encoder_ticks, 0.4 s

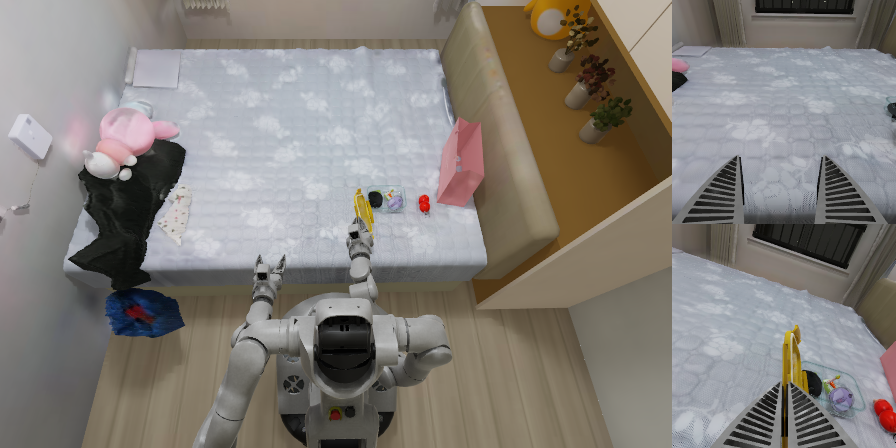R joints -70 6 -34 -140 -39 -65 -2, 525 -87 215, 89 -4 -45, 11 -95 30, 3. L joints 116 20 -14 -164 -31 36 20, 361 259 210, 87 0 -50, 1 -100 1, 86. Camera -153 39 1501, 46 -2 -89, -2 -100 2
1256,2112,1666,454,1609,1310,2022,3,3373,2279,1889,179,1697,2454,2271,86

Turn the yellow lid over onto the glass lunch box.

1301,2245,1734,503,1630,1333,2010,0,3373,2279,1889,179,1697,2454,2271,87
